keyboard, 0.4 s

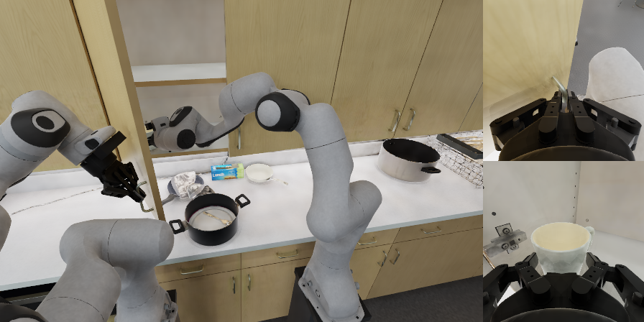R -409 504 981, -67 34 66, 70 1 71, 85. L -286 443 530, 60 80 -6, -9 -1 -100, 8. Camera 889, 0 53 85, 100 0 0

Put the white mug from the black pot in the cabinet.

L> x8
